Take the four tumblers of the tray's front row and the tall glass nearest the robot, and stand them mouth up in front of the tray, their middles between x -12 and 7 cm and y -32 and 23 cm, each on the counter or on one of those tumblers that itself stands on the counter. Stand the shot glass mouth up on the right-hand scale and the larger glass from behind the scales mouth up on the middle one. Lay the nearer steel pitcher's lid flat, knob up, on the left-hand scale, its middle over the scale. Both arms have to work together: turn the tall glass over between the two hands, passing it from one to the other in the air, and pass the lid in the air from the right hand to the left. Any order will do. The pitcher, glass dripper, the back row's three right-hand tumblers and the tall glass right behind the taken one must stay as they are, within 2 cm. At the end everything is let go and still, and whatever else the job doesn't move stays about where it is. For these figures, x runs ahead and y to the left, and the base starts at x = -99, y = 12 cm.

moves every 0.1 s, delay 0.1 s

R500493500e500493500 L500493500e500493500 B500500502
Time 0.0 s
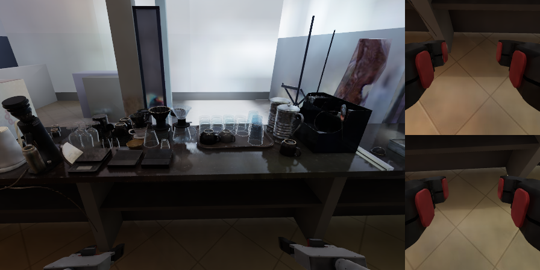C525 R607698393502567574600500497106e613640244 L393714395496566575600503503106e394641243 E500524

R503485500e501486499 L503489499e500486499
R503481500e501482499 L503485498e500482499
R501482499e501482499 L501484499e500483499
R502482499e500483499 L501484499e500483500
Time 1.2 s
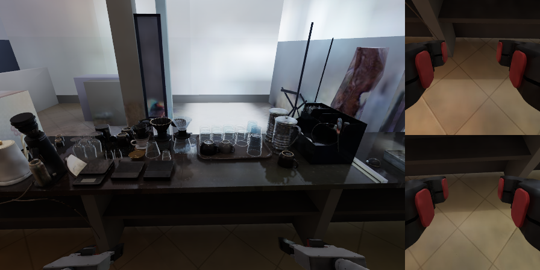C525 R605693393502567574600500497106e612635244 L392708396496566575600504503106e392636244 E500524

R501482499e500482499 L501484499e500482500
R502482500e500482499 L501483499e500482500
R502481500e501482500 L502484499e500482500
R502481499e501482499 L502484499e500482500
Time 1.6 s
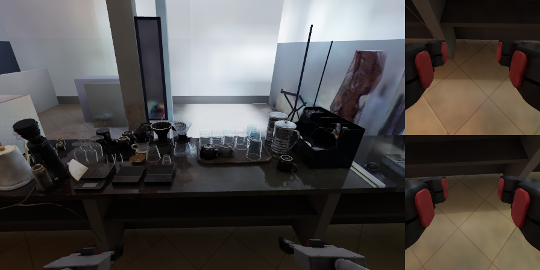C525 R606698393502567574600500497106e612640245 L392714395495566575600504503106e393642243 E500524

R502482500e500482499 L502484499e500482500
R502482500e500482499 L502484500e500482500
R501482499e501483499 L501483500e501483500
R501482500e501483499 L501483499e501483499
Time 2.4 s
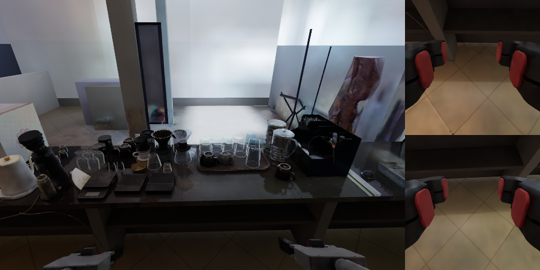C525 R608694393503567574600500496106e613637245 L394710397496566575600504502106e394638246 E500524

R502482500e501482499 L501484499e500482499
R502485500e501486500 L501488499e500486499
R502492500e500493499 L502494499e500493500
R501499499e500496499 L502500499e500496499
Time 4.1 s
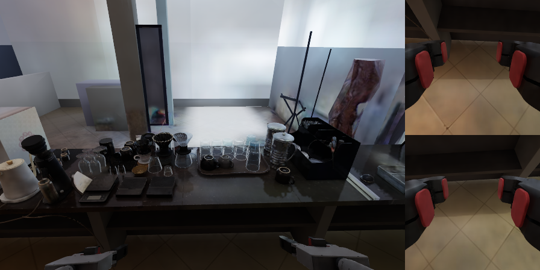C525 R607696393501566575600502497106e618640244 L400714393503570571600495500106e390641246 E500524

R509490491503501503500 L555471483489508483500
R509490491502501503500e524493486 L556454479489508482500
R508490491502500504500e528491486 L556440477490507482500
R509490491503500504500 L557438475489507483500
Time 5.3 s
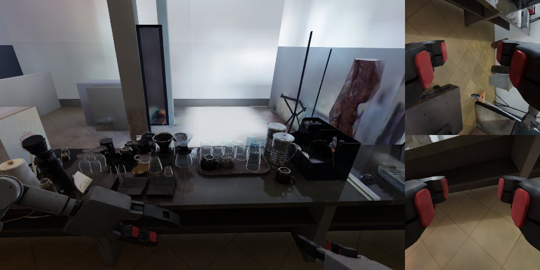C525 R618684382494557582598518495106e637632224 L472644366576560524563423491106e384622287 E500524

R508490491503501504500 L558432476490508482500
R508490491503501503500 L552434477491507484500
R508490492502501503500 L548433478492506485500
R507490492502501504500 L530439483495504490500
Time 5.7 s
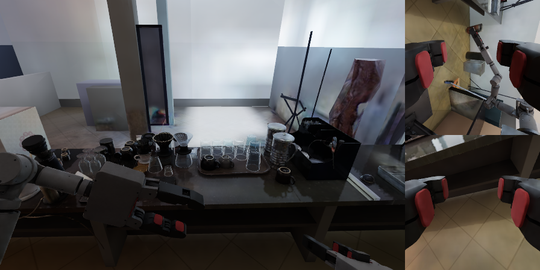C525 R622680379492553584597524494106e640629217 L495617356591541508542409498106e392615296 E500524

R506491492502501503500 L515444487497502495500
R504495495 L506463493
R502497498501500501500e507494496 L501482497
R501498499e506495497 L500493499
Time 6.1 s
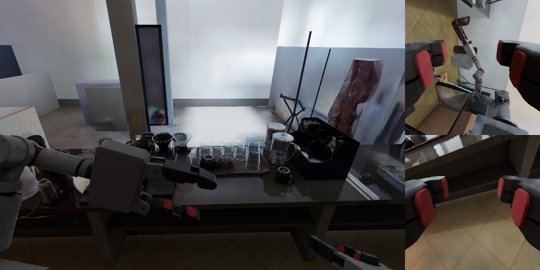C525 R624676376491551586596528494106e641627213 L502597352594534504534406500106e396609301 E500524

L500498500
hold
hold
R500498500e502498500
R502495503501500500500e505497501
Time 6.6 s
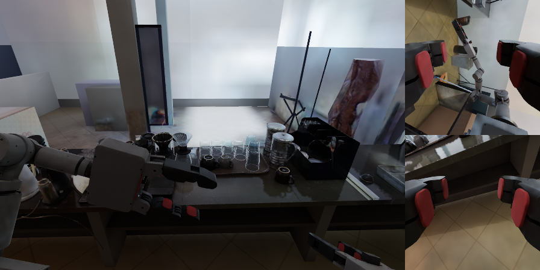C525 R624675376490550586596529494106e643626212 L502597352594534504535406500106e396608302 E500524

R505491506502500500500e508495502
R506485509503500501500e512493503
R508481512504500501500e516490504
R508477514505499501500e519487505
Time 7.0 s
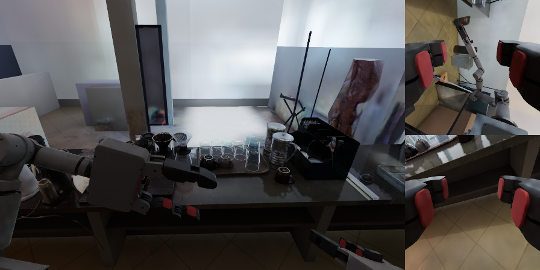C525 R626672379490547588595530495106e647623213 L502597352594534504535406500106e396608302 E500524

R508473515506498501500e521484506
R507470515506498502500e524481506
R505467515506497502500e526478508
R503464514506496502500e527475509
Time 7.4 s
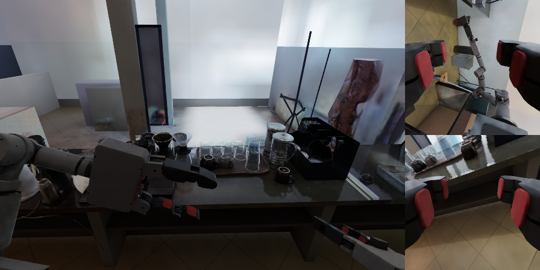C525 R629660385487539591595533500106e656617216 L502597352594534504534406500106e396608302 E500524

R501463513506495503500e527471509
R497464510505494503500e527468510
R493465507503492503500e527464510
R491467503502491503500e525461511
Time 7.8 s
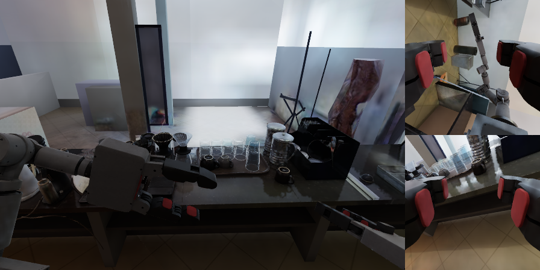C525 R628645390478531592593537510106e667604220 L502597352594534504534406500106e396608302 E500524

R489470499500491504500e523458510
R487474494498490504500e521454510
R487478488496489503500e518451510
R488483483493489503500e514450509
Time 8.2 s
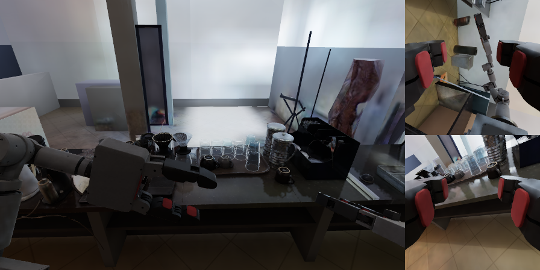C525 R624633389463530588588543522106e677586225 L502597352594534504534406500106e396608302 E500524

R489489478490490502500e511447509
R494494473487491501500e507446508
R498498468485492501500e502445507
R504500463483494500500e498445506
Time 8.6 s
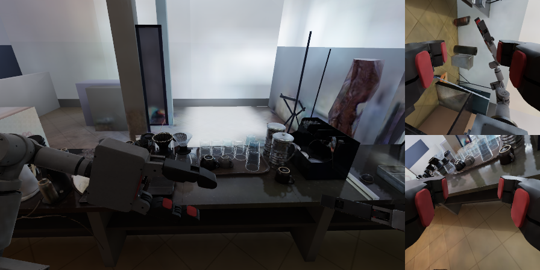C525 R621629379450542576582550526106e681564228 L502597352594534504534406500106e396608302 E500524

R509502459481497499500e494444505
R517500456479499498500e490442504
R523502453478501496500e486446504
R527500450477504495500e482448502
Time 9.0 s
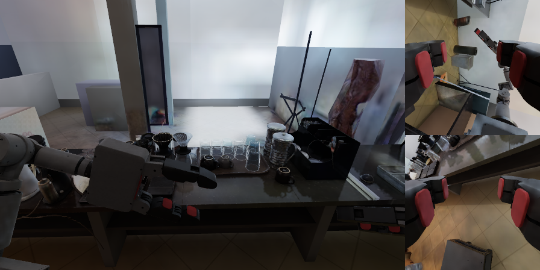C525 R626630361448562559582555514106e678541230 L502597352594534504534406500106e396608302 E500524

R531497448477507495500e478451501
R534493447478509494500e475454500
R535488447479511493500e473457499
R536484447479514493500e472461499
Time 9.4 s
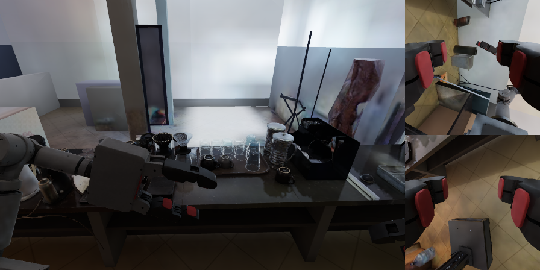C525 R639628339460583539586549486106e669521231 L502597352594534504534406500106e396608302 E500524

R535480448481515493500e470464499
R533477449482516492500e469467498
R530474452484517491500e470471498
R527473454486517492500e471475497
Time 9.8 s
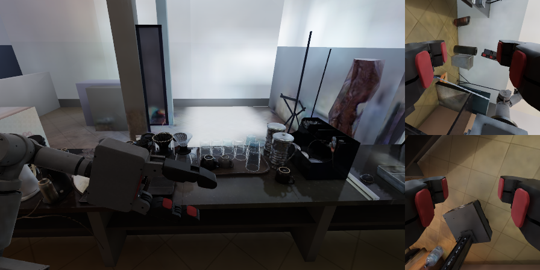C525 R654619317476595521584531455106e656507230 L502597352594534504534406500106e396608302 E500524

R524473457487516492500e472479498
R520473460489516492500e474482498
R516474464491515493500e476485497
R511477469493513494500e479487498
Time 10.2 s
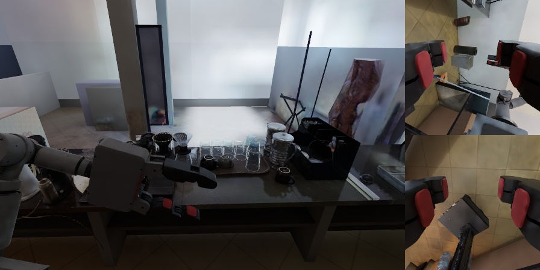C525 R663608300491599508573512432106e645498229 L502597352594534504534406500106e396608302 E500524

R509480475494511495500e482490499
R507483480495509496500e486492500
R504488486497507497500e490495499
R502493492498504498500e494497499
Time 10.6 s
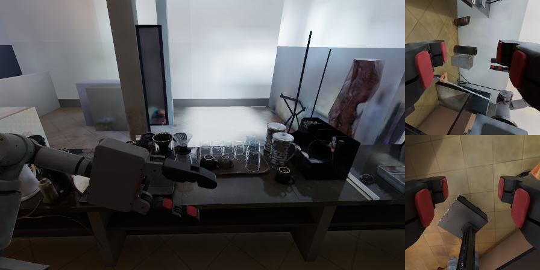C525 R667600291498600501562502422106e638494228 L502597352594534504534406500106e396608302 E500524

R501498496e497498500
hold
hold
hold
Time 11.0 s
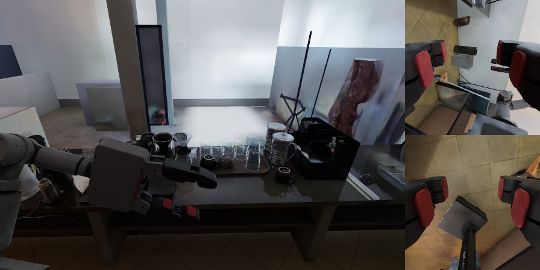C525 R668599289500600500560500420106e637494228 L502597352594534504534406500106e396608302 E500524

hold
B504498502
B509495505
B513493508
B516491509
B517490510
B518490511
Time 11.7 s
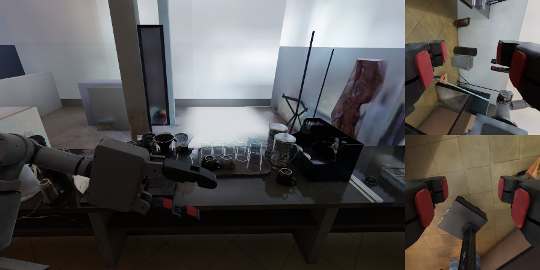C525 R664598290500600500559500420106e633493229 L498596353594534503534406500106e393608304 E500524

B518490511
B518490511
B518490511
B518490511
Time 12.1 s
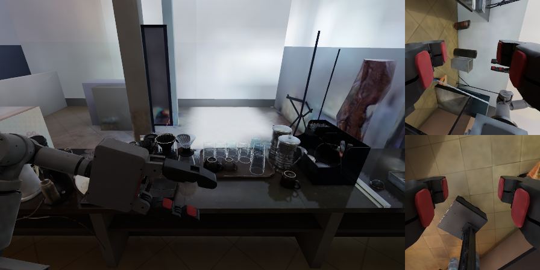C525 R666598289500600500559500419106e634493228 L500596353594534503534406500106e394608304 E500524

B518490511
B517490511
B517490511
B517490511
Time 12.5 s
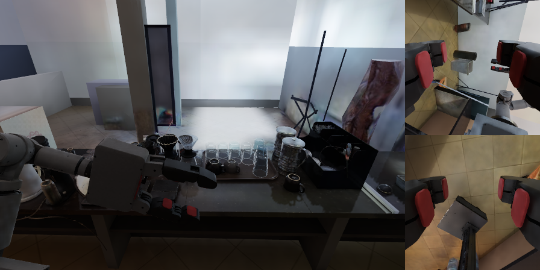C525 R666599289500600500560500420106e635493228 L500596352594534504534406500106e395608302 E500524

B518490511
B518490511
B518490511
B518490511
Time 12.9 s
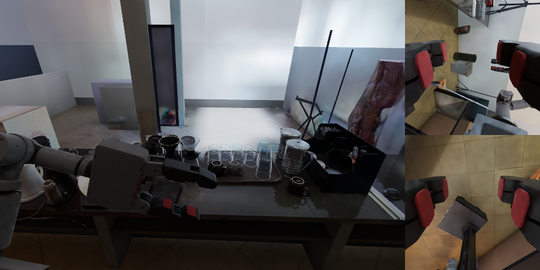C525 R671598285500600500559500420106e640493224 L505596348594534503534406500106e399608299 E500524

B517490511
B517490512
B517490511
B517490511
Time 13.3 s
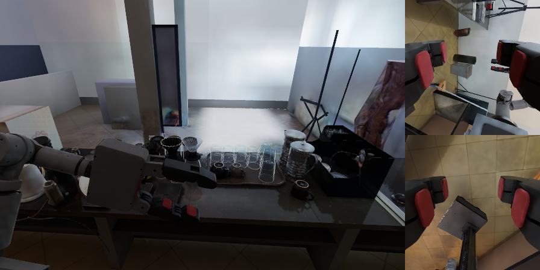C524 R663596289500600500559500419106e632490228 L498593353594534503534406500106e392605305 E500524

B518490511
B518490511
B518490511
B518490511
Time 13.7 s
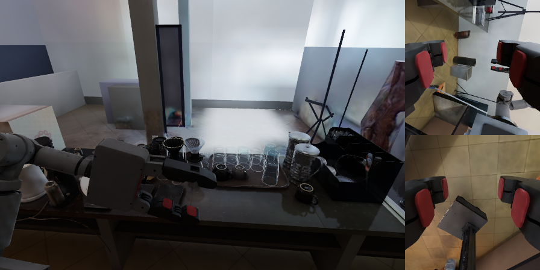C525 R663594290500600500559500419106e632488229 L498591354594534503534406500106e392603305 E500524

B517490512
B517490512
B517490511
B517490511
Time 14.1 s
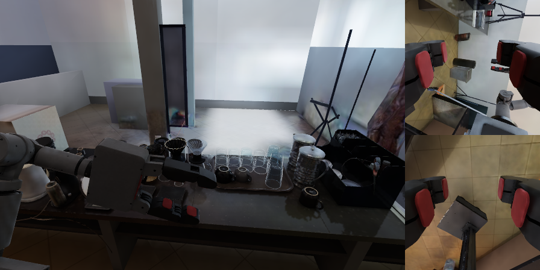C525 R665597289500600500560500420106e635492227 L500595351594534504534406500106e394606302 E500524

B518490511
B518490511
B518490511
B518490511
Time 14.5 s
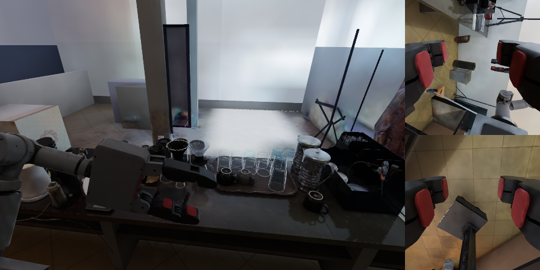C525 R661596286500600500559500420106e630491225 L496594350594534503534406500106e390606300 E500524

B517490511
B517490512
B517490511
B517490511
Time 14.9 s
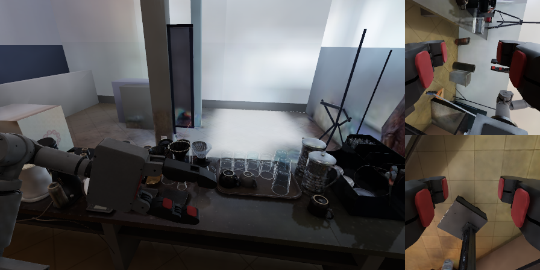C525 R666599290500600500560500420106e635493228 L500596352594534504534406500106e395608302 E500524

B518490511
B518490511
B518490512
B517490511
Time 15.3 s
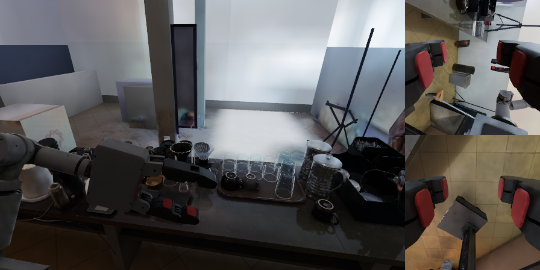C525 R662598286500600500560500420106e631492225 L497595349594534504534406500106e391607299 E500524

B517490511
B517490511
B517489511
B517489511
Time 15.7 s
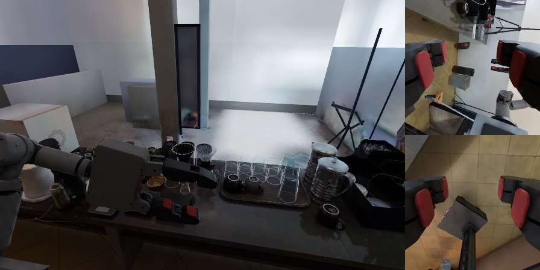C525 R666596289500600500559500419106e635490228 L501593353594534503534406500106e395605304 E500524

B518489511
B518490512
B518490511
B517490511
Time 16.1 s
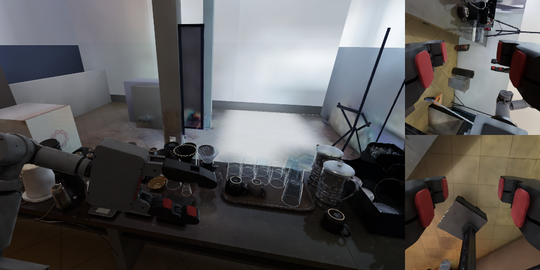C524 R665598289500600500559500420106e634492228 L500595353594534503534406500106e394607303 E500524

B517490511
B517490511
B517490511
B517490511
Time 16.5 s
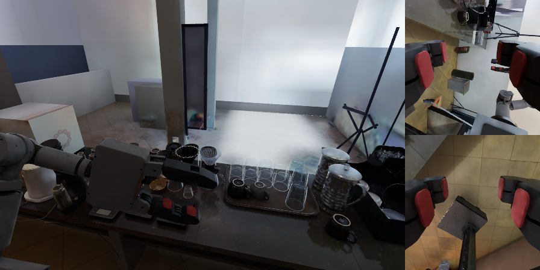C524 R666600286500600500559500419106e634495225 L501598350594534503534406500106e395609302 E500524

B517490512
B517490512
B518490511
B518490511
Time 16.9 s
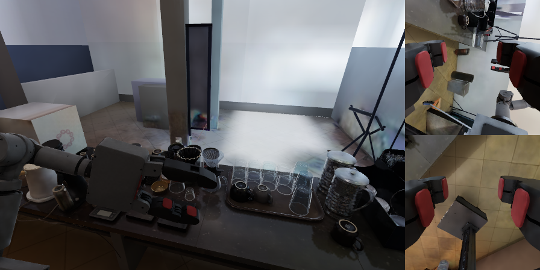C525 R666599284500600500559500419106e634494223 L500597348594534503534406500106e395608299 E500524

B518489511
B517489511
B517489511
B517490511
